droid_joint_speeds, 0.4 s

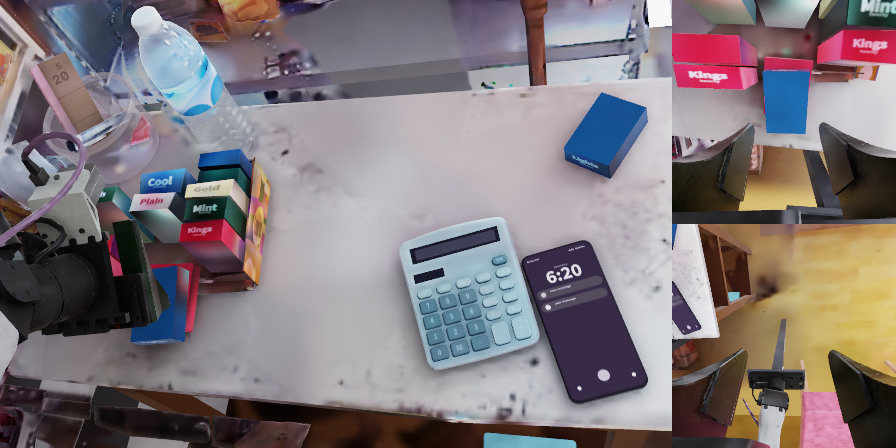R joints -12 86 109 -86 -6 -10, 280 -356 313, 46 1 -89, -1 -100 -2, 87. L joints 37 69 41 -31 16 24, 231 441 91, 56 7 -83, 14 -99 1, 69. Camera 5 2 699, 44 31 -84, 14 -95 -27

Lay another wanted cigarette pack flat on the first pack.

[0.00, 0.00, 0.00, 0.00, 0.00, 0.00, 0.00, -0.01, -0.01, 0.00, -0.01, -0.01, -0.02, 0.20]
